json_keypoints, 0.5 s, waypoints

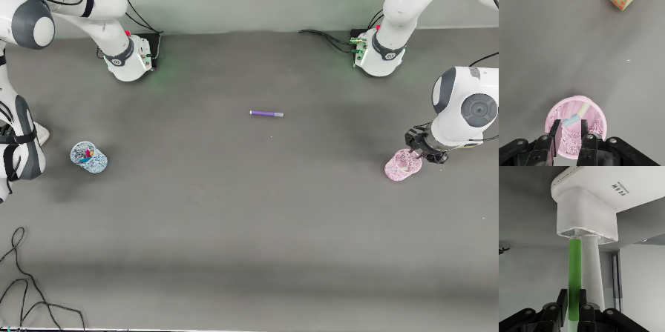R 324 -838 150, -90 -30 -31, 31 -95 2, 14. L 460 536 149, -13 12 -98, 71 71 -1, 23. Camera 832 34 1057, -34 -4 -94, -1 100 -4
{"right": {"points": [432.0, -801.5, 187.3, 318.3, -821.2, 150.1, 329.0, -853.9, 150.7]}, "left": {"points": [476.0, 521.5, 267.3, 475.5, 551.4, 149.1, 445.1, 520.8, 149.4]}}

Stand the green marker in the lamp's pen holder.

{"right": {"points": [432.3, -801.3, 170.4, 321.6, -829.0, 132.1, 328.0, -848.0, 132.5]}, "left": {"points": [476.3, 521.6, 267.5, 475.7, 551.3, 149.2, 445.2, 520.6, 149.5]}}
